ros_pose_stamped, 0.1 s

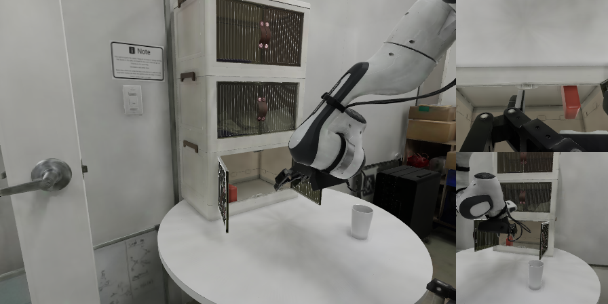R 651 -120 167, 65 0 -76, 3 100 2, 82. Camera 46 500 486, 82 -53 -23, -54 -84 0
pose: {position: {x: 0.6505, y: -0.1200, z: 0.1667}, orientation: {x: 0.015, y: 0.937, z: 0.005, w: 0.348}}
gripper: {position: 0.0820}

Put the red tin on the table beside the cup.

pose: {position: {x: 0.6933, y: -0.1069, z: 0.1561}, orientation: {x: 0.000, y: 0.928, z: 0.010, w: 0.373}}
gripper: {position: 0.0822}
